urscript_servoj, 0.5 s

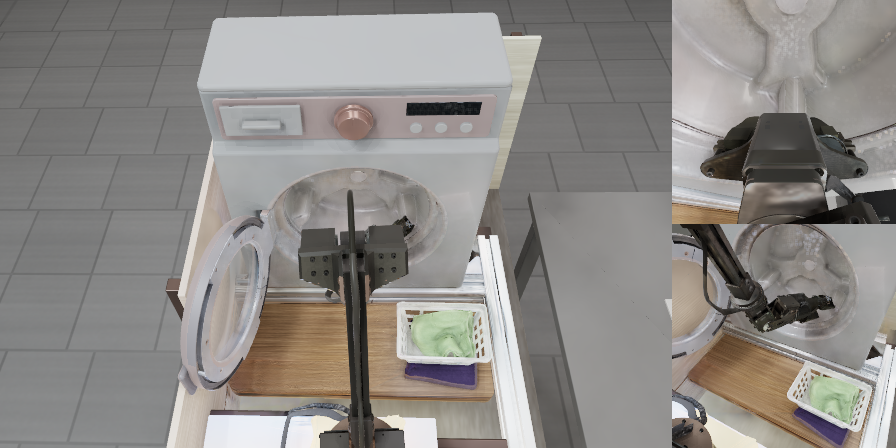R joints 3 20 47 33 -51 -66, 367 -52 162, 86 -39 -33, 2 -62 78, 46. Camera -201 -1 927, 60 5 -80, 3 -100 -4
servoj([0.0526, 0.3538, 0.8189, 0.5757, -0.8970, -1.1581])
rq_move(47)

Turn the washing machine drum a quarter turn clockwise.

servoj([0.0146, 0.3999, 0.7518, 0.5315, -0.8763, -1.1588])
rq_move(46)
